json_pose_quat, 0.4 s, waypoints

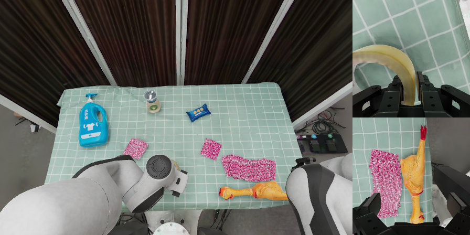R 288 -410 238, 0 0 -100, -100 -5 0, 85. L 289 35 42, -1 2 -100, -96 29 2, 15. Camera 198 -37 890, 42 5 -90, 8 -100 -2
{"right": {"position": [0.288, -0.410, 0.238], "rotation": [0.000, -0.723, 0.690, -0.001], "gripper": 0.085}, "left": {"position": [0.289, 0.035, 0.042], "rotation": [0.003, -0.596, 0.803, 0.013], "gripper": 0.015}}

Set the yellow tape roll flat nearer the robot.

{"left": {"position": [0.289, 0.031, 0.028], "rotation": [-0.001, -0.600, 0.800, 0.001], "gripper": 0.000}}
